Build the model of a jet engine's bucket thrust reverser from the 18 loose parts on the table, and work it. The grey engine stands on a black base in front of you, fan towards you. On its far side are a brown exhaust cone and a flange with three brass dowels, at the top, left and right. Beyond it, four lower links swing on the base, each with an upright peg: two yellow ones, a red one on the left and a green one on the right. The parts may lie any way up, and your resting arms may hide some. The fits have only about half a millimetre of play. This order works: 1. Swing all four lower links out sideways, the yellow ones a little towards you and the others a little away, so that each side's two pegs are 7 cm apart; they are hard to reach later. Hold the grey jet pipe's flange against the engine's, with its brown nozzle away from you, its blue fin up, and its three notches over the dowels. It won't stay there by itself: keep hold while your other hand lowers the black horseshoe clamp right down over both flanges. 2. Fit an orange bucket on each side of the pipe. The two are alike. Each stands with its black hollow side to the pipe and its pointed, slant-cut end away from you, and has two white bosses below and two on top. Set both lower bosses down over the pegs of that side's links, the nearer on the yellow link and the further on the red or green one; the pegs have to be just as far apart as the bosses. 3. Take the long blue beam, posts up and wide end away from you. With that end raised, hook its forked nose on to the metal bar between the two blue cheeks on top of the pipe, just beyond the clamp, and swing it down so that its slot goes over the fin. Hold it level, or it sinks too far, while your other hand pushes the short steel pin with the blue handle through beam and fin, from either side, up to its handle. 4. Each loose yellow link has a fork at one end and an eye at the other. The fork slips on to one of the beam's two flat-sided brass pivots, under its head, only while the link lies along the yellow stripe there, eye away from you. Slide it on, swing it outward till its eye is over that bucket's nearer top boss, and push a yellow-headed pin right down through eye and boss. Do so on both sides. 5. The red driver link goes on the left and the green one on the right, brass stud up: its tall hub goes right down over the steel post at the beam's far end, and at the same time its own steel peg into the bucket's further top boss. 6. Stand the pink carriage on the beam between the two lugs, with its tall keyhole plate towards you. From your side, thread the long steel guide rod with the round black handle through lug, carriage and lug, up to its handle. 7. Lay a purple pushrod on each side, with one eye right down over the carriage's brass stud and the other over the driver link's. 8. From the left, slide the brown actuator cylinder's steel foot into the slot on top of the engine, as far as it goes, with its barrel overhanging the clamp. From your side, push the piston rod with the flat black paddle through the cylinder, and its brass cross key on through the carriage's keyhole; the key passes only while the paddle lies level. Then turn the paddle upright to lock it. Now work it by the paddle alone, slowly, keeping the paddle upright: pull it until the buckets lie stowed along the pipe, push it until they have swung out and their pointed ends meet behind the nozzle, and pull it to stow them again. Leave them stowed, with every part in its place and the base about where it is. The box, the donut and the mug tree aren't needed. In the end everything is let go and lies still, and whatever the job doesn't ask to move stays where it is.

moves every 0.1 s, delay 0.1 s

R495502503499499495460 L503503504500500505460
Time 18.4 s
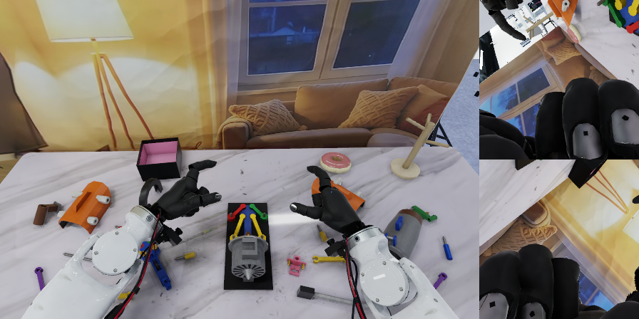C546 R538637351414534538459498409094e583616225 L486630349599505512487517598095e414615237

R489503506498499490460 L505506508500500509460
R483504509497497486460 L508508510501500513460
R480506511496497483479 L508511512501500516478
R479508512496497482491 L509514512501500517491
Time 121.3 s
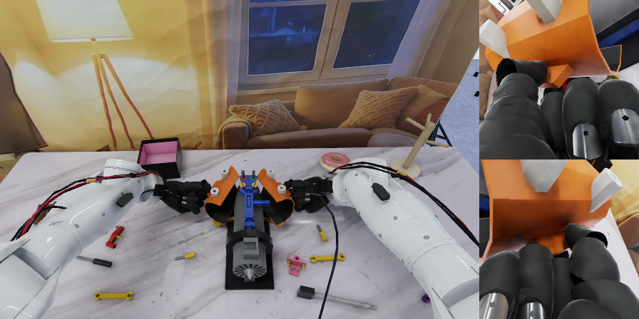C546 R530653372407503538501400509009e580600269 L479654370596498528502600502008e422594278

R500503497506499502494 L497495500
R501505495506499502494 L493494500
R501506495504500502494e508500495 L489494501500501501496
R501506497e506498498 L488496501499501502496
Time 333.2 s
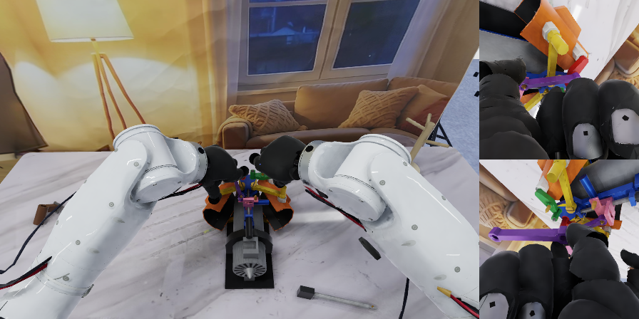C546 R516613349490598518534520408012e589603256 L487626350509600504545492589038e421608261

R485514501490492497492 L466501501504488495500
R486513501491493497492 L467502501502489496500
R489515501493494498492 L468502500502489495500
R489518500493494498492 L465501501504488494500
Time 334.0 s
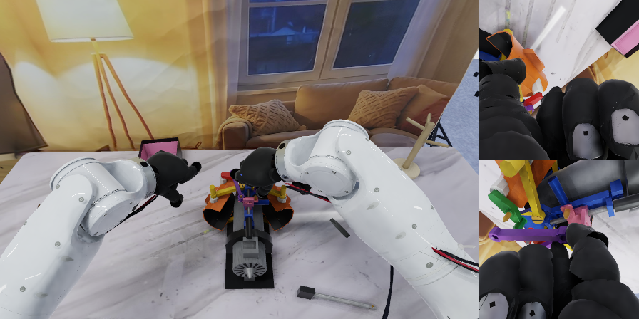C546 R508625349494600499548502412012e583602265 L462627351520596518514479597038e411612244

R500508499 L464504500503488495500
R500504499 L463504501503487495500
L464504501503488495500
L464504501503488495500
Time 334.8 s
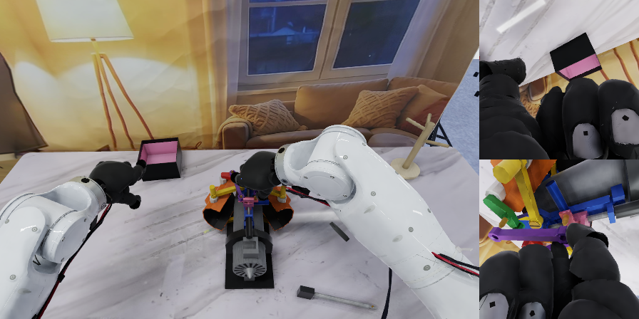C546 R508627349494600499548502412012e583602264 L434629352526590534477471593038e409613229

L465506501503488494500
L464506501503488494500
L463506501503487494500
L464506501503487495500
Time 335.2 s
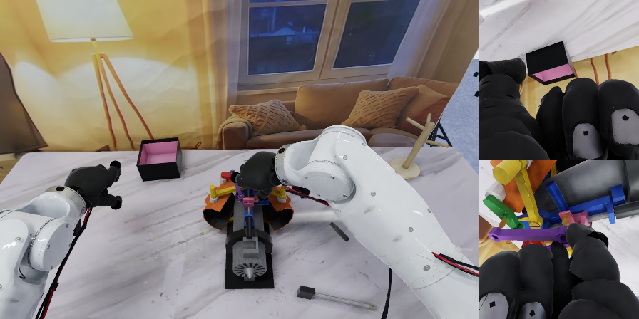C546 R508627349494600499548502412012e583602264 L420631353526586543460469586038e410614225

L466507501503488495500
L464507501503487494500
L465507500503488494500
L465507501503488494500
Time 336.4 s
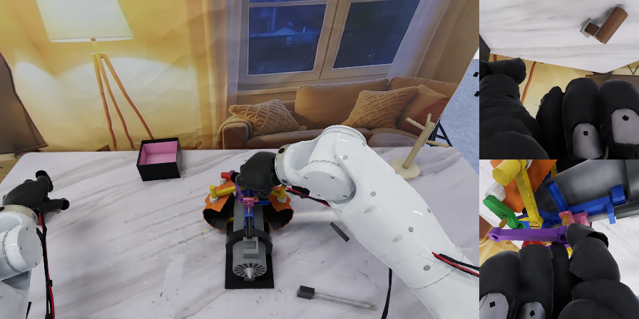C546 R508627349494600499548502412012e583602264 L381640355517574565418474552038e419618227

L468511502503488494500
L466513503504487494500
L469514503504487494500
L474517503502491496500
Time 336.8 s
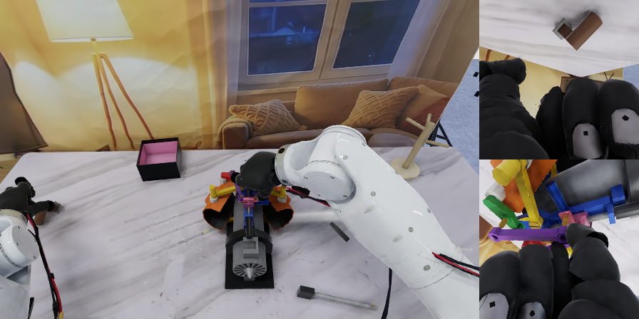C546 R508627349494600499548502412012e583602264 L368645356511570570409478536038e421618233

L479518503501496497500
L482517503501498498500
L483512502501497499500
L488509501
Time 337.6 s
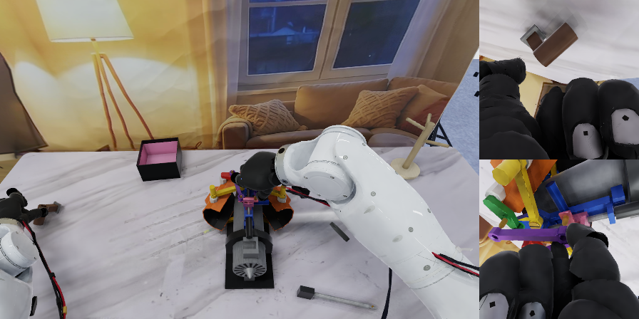C546 R508627349494600499548502412012e583602264 L358657357508568572406481528038e420616240

L499506503
L499506503
L498506503
L498503502
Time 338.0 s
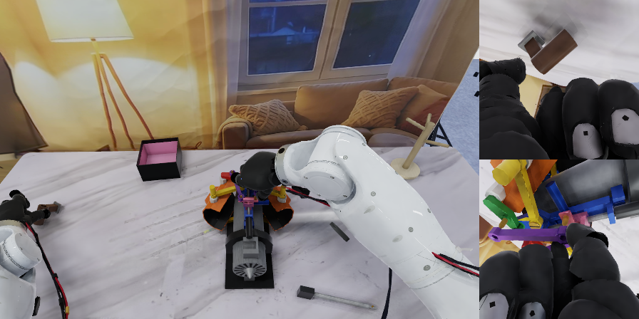C546 R508627349494600499548502412012e583602264 L357659358508568573406481528038e420616242

hold
L499498501
L499498501
hold
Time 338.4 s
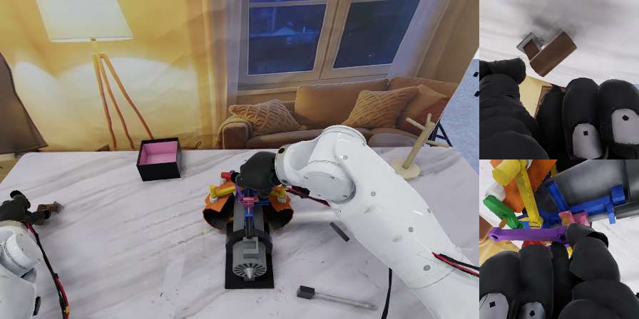C546 R508627349494600499548502412012e583602264 L357660358508568573406481528038e419616243

hold
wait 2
R500500500500499499492 L499504503
R501500500 L498508505500498500500
R500502500 L496511508
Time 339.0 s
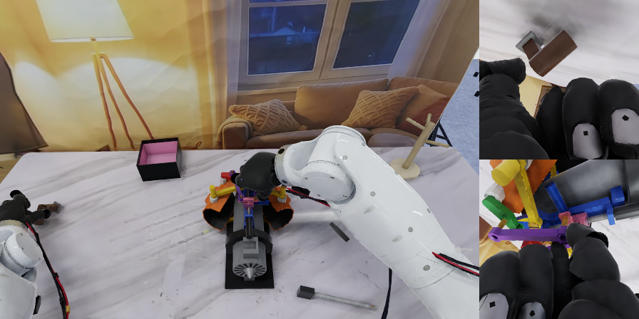C546 R508627348494600499548502413012e583602264 L356660359508568573406481528038e419615244

R500503500 L497514510500497500500
R500505500 L498514508
R500506500 L500513507
R500505499 L500509504
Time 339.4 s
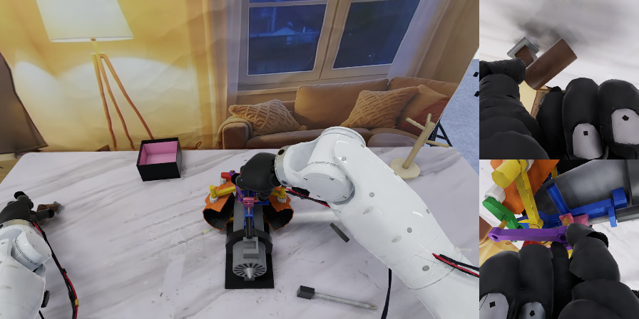C546 R508629349495600499548502413012e583602264 L355666362506568573405481524038e419613250

R500505499 L500507503
R499505499 L500506503
R500505499 L501505503
R500505499 L501500504500501501491
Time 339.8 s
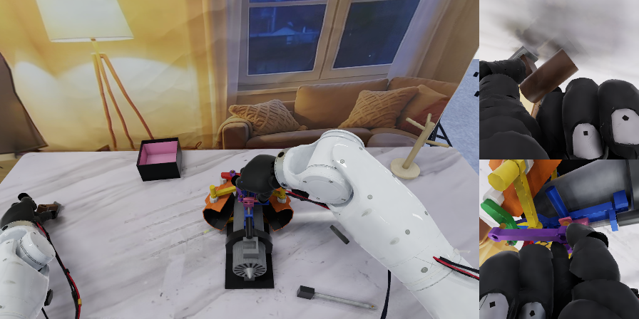C546 R508630349494600499548502413012e583603264 L355668363506568573405482524038e419612253

R500507499 L502497505500501501491
R500506499 L501497503500500500495
R500506498 L501499502500500500470
R500506498 L501499501500500500471
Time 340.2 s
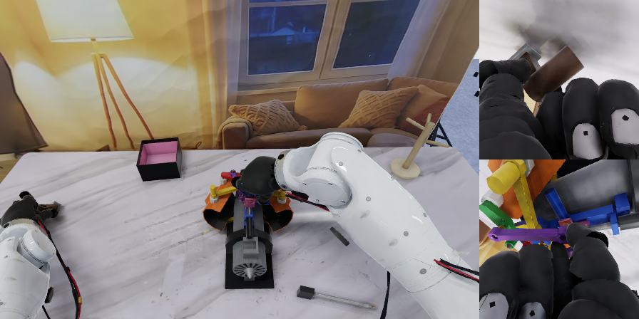C546 R508631349494600499548502413012e583603263 L355667365506568573405481525024e418611254

R500505498 L501500501500500500480
R500504498 L501500500500500500480
R500504498 L501501500500500500480
R500504498
R500504498
R500503498
R500503498
R500503498
R500503498
R500503499
R500503499
R500503499
R500503498
R500503498
R500503498
R500502499500499499520 L500486500
R501502499500499499520 L500472500
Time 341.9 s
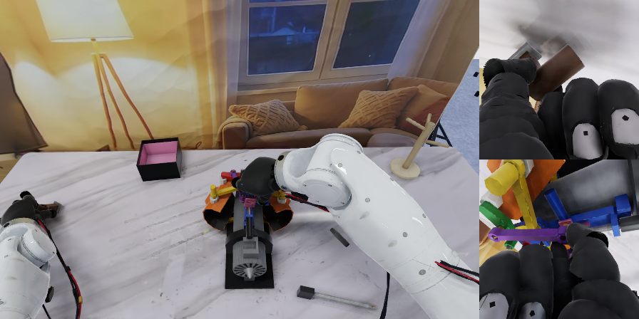C546 R508632349494600500549502413012e583603263 L356666365506568573405482525024e418612252

R502502499499500499512 L509466498501508504490
R503496503 L519471494502515507490
R504495504 L525478489502518509490
R506495505 L526480488502518509490
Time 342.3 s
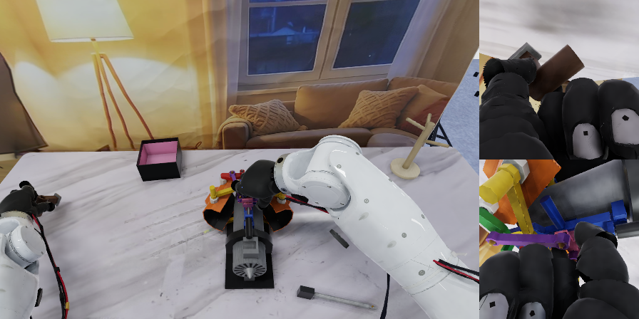C546 R508633348496600498549500413024e583603263 L362656364513567573410476537024e418615244

R505491505 L527482488501518508490
R503487504 L528483488501518508490
R502482504 L529484488501518508490
R501479505 L530486488502518508490
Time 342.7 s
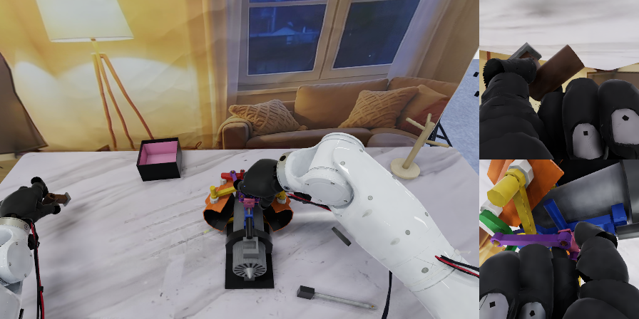C546 R510632348496600497549499413024e583602263 L374649360524568570426466558024e415616233

R501474505 L531486489502518508490
R501470505 L531488489501518508490
R505477500504503505500 L531488489501518509490
R509487496505506509500 L531489489502518509490
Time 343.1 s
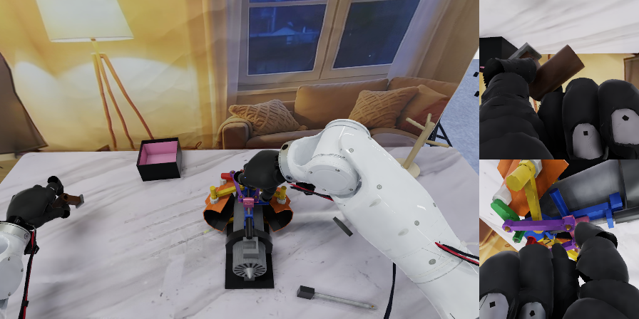C546 R510625348495600498549500413024e584601264 L387644356534569564447458574024e410614225

R515496488505508512500 L532489489502519508490
R517497484505509514500 L532490489501519508490
R519498482505510515500 L532490489501518508490
R519499481505511515500 L533491489502518508490
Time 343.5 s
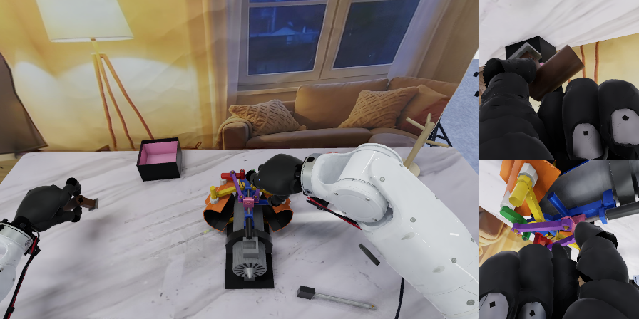C546 R515623344478597506538514408024e591604251 L400640351542572555473451583024e405611221

R520500481505511515500 L533491489502519508490
R520500481505510516500 L533492489502519508490
R520500481505510516500 L533491490502518508490
R520501481505511515500 L534492490501518508490
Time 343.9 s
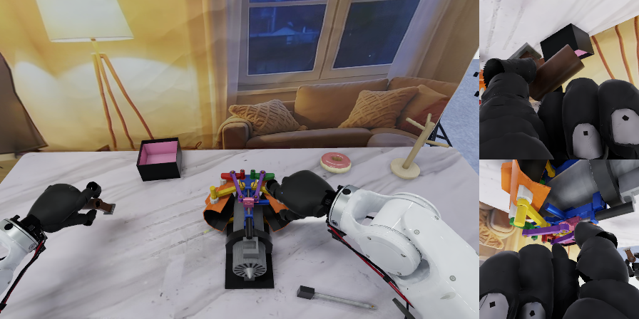C546 R522623336458589517519527406024e597606231 L414636347547575546501448585024e400608220

R520501481505511515500 L534492490502519508490
R520501480505511515500 L534491490502519508490
R520502482505511514500 L534492490502519508490
R518502483504510514500 L534491491502519508490
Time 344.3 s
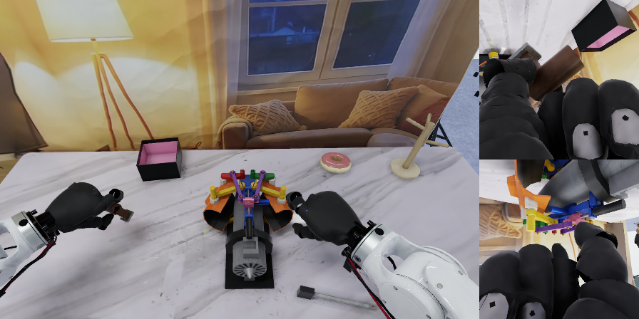C546 R529624328443577531498536407025e598605213 L428634342549580534529448580024e395604223

R517502484503507510500 L534492491502518508490
R517502485502505507500 L535491491502518507490e482481518
R511499492502503503500 L535492491502519507490e482479521
R505497499 L533494490502519509490
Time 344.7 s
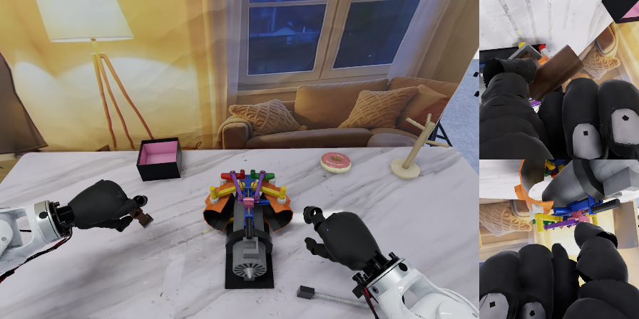C546 R535626322437568538486538408025e597603202 L442632338549584523554450568024e391599229

R502494503 L535494490502519508490
R502493503 L535492491503519507490
R502493503 L535492492503518507490e494485528
R502494503 L536492491502518507490e495483531
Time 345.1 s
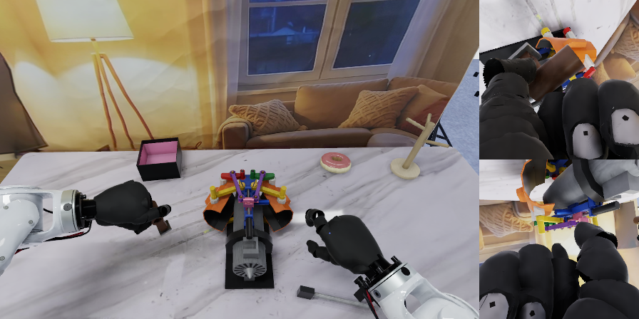C546 R536626321437568538485538409025e596603201 L456631334544589513575456550024e389596238

R501496502 L534495490502519508490
R500497502 L535494491502519508490
R500498501 L536494492502519507490
L536494492503519506490e509487535
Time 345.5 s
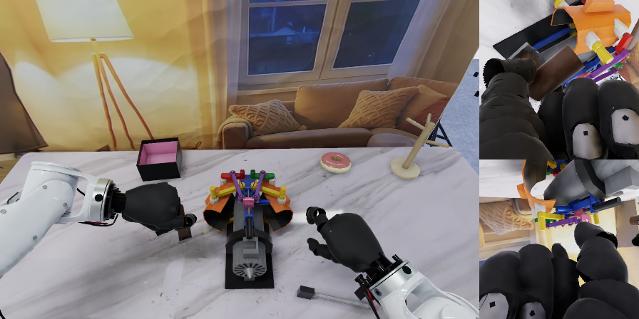C546 R536625322437567539485539409025e596603201 L471630328534594503591466523024e391591252

L537495492502517506490e508484535
L534497492502515507490
L526497494502511505490
L522498495501505502490
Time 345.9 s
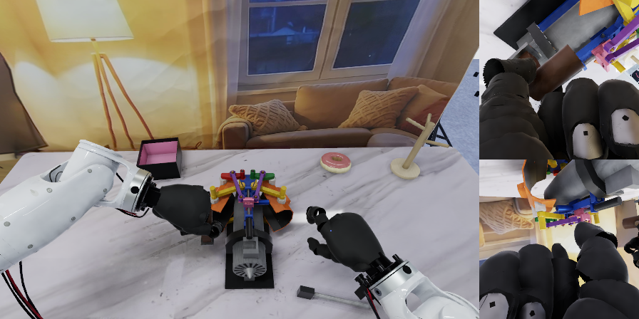C546 R536625322437567539485539409025e596603201 L483629325528596499596472505024e395588262

L520500495
L519501493e502495507
L516501494e499491507
L509502496
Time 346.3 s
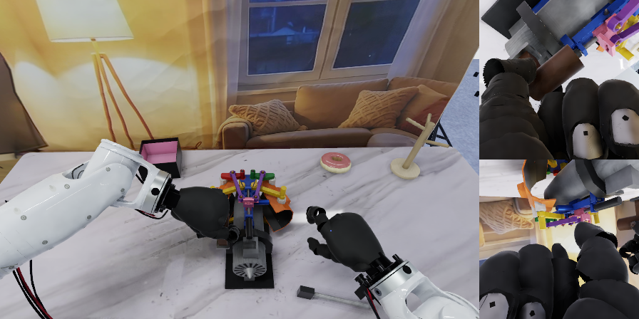C546 R536625322437567539485539409025e596603201 L492629323527596499596473503024e397587266

L506500498
L505502498
L505504499e497488507
L504506499e496485508
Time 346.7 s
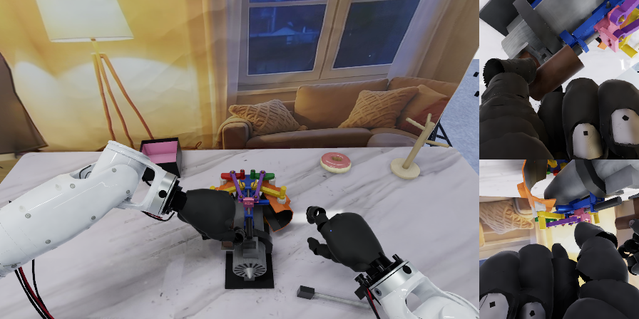C546 R536625322437567539485539409025e596603201 L495630322528596499596472502024e397586268

L500507501
L501506501
L502504501
Le498492504
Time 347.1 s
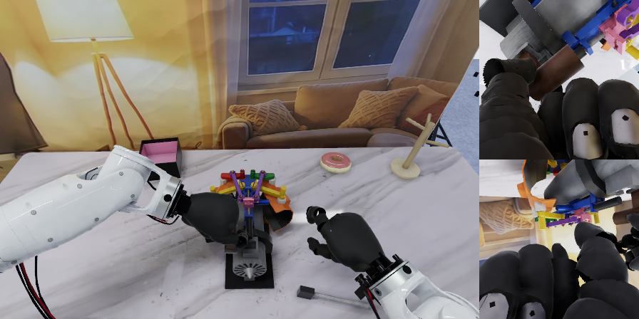C546 R536625322437567539485539409025e596603201 L496632323526596499596474502024e397583270

Le497491504
L498500500
L498499500
hold
